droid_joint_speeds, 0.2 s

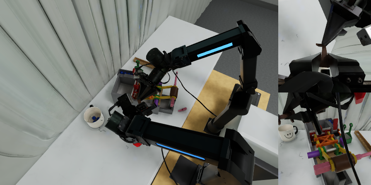R joints 31 117 88 -9 -42 81, 389 135 250, 10 89 -44, 42 36 83, 15. L joints 7 93 66 -38 55 21, 368 164 250, 34 -78 -53, 55 62 -56, 29. Camera 192 420 874, 30 -42 -86, -83 -56 -1

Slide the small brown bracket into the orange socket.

[0.01, 0.00, 0.01, -0.02, 0.02, -0.01, 1.00, 0.00, 0.02, 0.01, 0.00, 0.00, 0.00, 0.70]
